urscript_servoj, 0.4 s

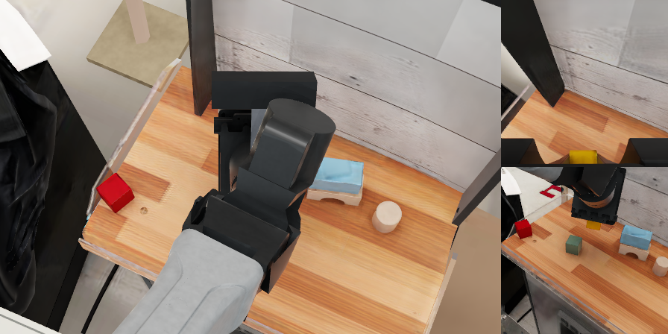R joints -2 92 55 -7 -24 -17, 404 40 71, 68 37 -63, 45 -89 -5, 27. Camera 136 -82 780, 34 16 -93, 42 -91 0
servoj([-0.0398, 1.6081, 0.9592, -0.1154, -0.4104, -0.3015])
rq_move(163)

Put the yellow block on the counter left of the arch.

servoj([0.0510, 1.6133, 0.8195, 0.1583, -0.2115, -0.1438])
rq_move(253)
